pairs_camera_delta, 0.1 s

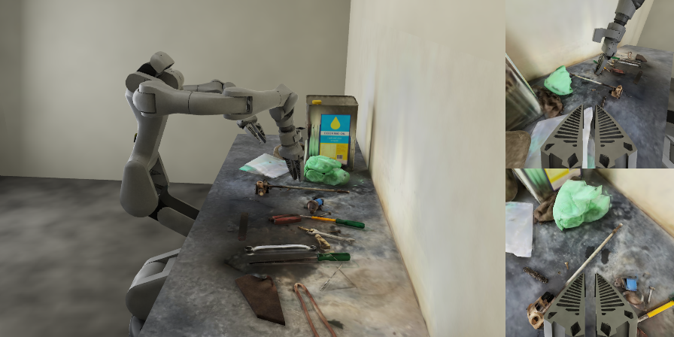R 192 38 1991, 23 82 52, 69 24 -68, 23. L 41 -133 2229, 49 77 -41, -80 20 -57, 26. Camera 811, 0 -94 -34

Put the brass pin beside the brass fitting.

R: position x=+25 y=+17 z=-60 rotation rx=+0.6 ry=+9.1 rz=+2.9 grip=+2 | L: position x=+0 y=+0 z=+0 grip=+1
